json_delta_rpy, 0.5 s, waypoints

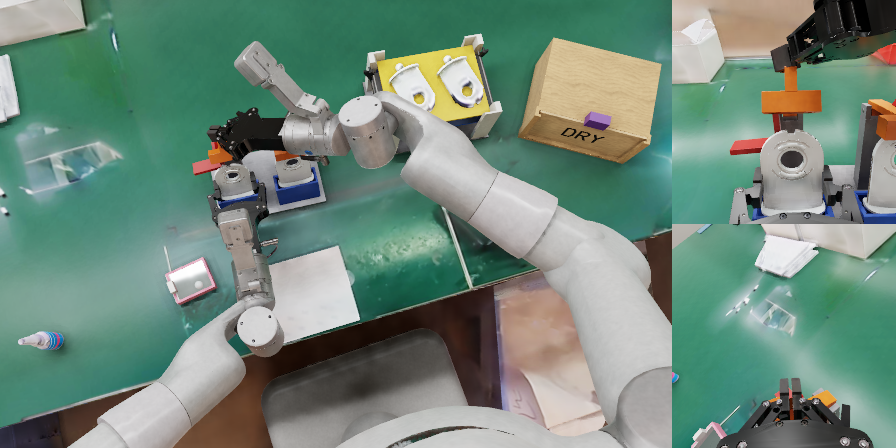R 564 94 177, 46 78 -42, 72 -61 -33, 3. L 507 98 81, 98 -10 -19, -10 -99 1, 54. Camera 173 37 1036, 22 -8 -97, -33 -94 0

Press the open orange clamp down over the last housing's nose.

{"right": {"position": {"x": -23.1, "y": 0.2, "z": -22.1}, "rotation": {"roll": -0.1, "pitch": 0.6, "yaw": 0.0}, "grip": 0.03}, "left": {"position": {"x": -2.3, "y": 0.1, "z": -2.9}, "rotation": {"roll": 0.2, "pitch": 0.3, "yaw": -0.1}, "grip": 0.18}}
